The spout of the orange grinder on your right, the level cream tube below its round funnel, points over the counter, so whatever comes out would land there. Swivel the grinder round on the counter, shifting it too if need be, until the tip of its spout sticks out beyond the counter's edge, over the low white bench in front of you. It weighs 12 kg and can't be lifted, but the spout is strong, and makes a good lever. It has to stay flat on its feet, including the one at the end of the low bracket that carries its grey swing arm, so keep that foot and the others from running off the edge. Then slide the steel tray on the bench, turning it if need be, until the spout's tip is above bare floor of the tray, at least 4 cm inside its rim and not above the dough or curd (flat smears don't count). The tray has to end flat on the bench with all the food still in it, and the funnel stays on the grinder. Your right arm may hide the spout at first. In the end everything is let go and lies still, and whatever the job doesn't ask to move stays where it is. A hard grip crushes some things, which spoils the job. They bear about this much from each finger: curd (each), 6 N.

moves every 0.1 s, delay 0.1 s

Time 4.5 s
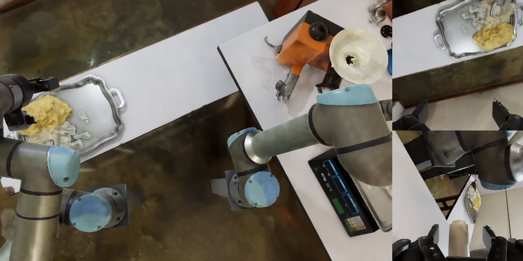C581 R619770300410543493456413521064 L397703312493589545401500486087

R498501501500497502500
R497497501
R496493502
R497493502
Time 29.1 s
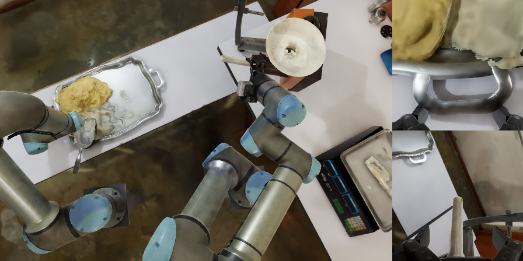C581 R551745340479572566509434575087 L349854308499600500537500407088

L499498499
L498498498
L498499499
hold
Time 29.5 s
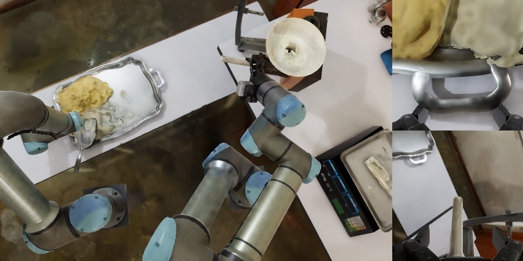C581 R551745340479572566509434575087 L349854308500600500537500407087

L500500501
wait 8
L501498499
L501496499
L503495501
L503495504
L505497506499501500500
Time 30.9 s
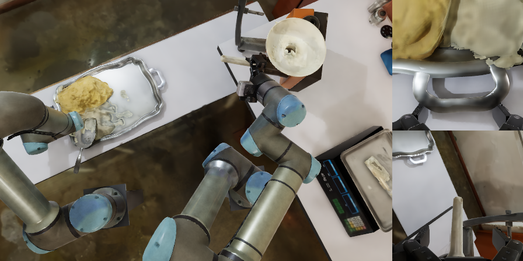C581 R551745340479572566509434575087 L350853308500600500537500407087

L504498508
L505499511500502500500
L505498512501502500500
L507499514501503500500
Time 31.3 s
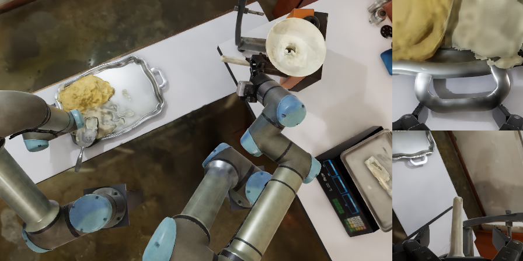C581 R551745340479572566509434575087 L351853310500600499536499407087

L508499514500503500500
L509499515500503500500
L509500515
L509499516500503500500
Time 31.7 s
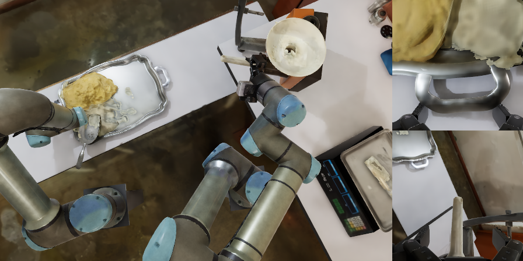C581 R551745340479572566509434575087 L354853315500600499533499406087

L508500514
L509500512500503500500
L509500513
L510499514500503500500
